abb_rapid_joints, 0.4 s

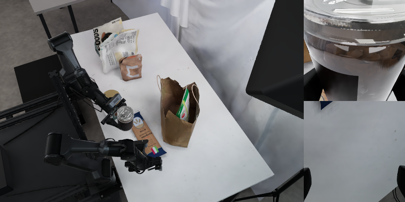R joints -18 56 -28 -1 46 -80, 185 -361 135, 35 -13 -93, 82 -44 37, 96. L joints -78 94 -45 -46 -20 35, 166 -114 178, 46 -75 -47, -85 -53 1, 74. Camera 23 -745 1217, 24 53 -81, 91 -41 0
T_ROB_R: MoveAbsJ [-18.2,55.8,-28.2,-0.8,45.9,-79.5], vmax, fine, tool0;
T_ROB_R: g_MoveTo 96.0;
T_ROB_L: MoveAbsJ [-77.9,94.1,-45.4,-46.1,-20.3,35.3], vmax, fine, tool0;
T_ROB_L: g_MoveTo 73.6;

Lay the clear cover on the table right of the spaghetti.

T_ROB_R: MoveAbsJ [-7.3,49.9,-29.4,-0.1,55.8,-76.6], vmax, fine, tool0;
T_ROB_R: g_MoveTo 95.6;
T_ROB_L: MoveAbsJ [-85.7,100.4,-45.8,-38.8,-29.5,26.2], vmax, fine, tool0;
T_ROB_L: g_MoveTo 33.0;
